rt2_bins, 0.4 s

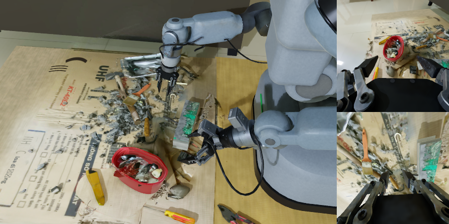R 411 -163 111, 14 5 -99, -95 29 -12, 38. L 300 211 226, 80 -11 -59, -15 -99 -1, 101. Camera 280 860 1091, 7 -68 -73, -99 -11 0

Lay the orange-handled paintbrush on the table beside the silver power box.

0 156 105 128 132 121 120 160 128 128 128 128 128 128 0
